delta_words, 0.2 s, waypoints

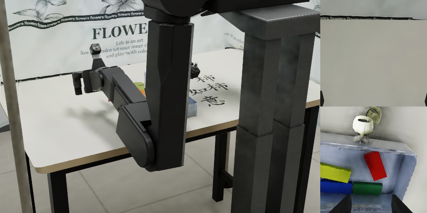R 30 523 1284, -10 99 -2, -81 -9 -58, 39. L -215 524 1368, -46 35 81, 87 2 49, 99. Camera 601, 0 41 91, 100 0 0

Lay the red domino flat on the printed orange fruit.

R down 3 near 5 tipaway 0 open 1
